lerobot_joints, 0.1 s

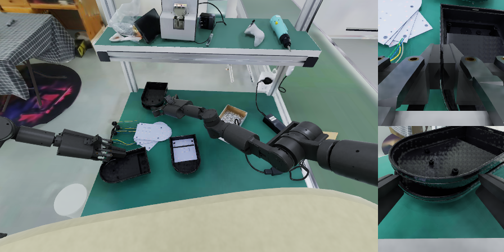R joints -44 105 64 -19 90 13 -87, 778 43 43, 71 56 -43, 62 -78 1, 78. L joints -111 -70 113 -97 -69 82 48, 510 200 60, 6 -76 -65, -98 -17 11, 2. Torso joints 161. Base. Head -8 51. Camera 117 -8 668, 62 -9 -78, -15 -99 0
{"right_j1.pos": -43.9, "right_j2.pos": 104.5, "right_j3.pos": 64.3, "right_j4.pos": -18.7, "right_j5.pos": 89.8, "right_j6.pos": 13.1, "right_j7.pos": -86.9, "right_grip.pos": 100, "left_j1.pos": -111.4, "left_j2.pos": -70.3, "left_j3.pos": 112.9, "left_j4.pos": -97.3, "left_j5.pos": -68.8, "left_j6.pos": 81.7, "left_j7.pos": 48.1, "left_grip.pos": 3, "t1.pos": 160.7, "forward.pos": 0.0, "left.pos": 0.0, "turn_left.pos": 0.0, "pan.pos": -8.1, "tilt.pos": 50.9}

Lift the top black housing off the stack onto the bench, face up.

{"right_j1.pos": -43.9, "right_j2.pos": 104.5, "right_j3.pos": 64.3, "right_j4.pos": -18.7, "right_j5.pos": 89.8, "right_j6.pos": 13.1, "right_j7.pos": -86.9, "right_grip.pos": 100, "left_j1.pos": -111.3, "left_j2.pos": -70.5, "left_j3.pos": 112.9, "left_j4.pos": -97.0, "left_j5.pos": -68.7, "left_j6.pos": 81.5, "left_j7.pos": 48.4, "left_grip.pos": 0, "t1.pos": 160.7, "forward.pos": 0.0, "left.pos": 0.0, "turn_left.pos": 0.0, "pan.pos": -7.9, "tilt.pos": 50.8}
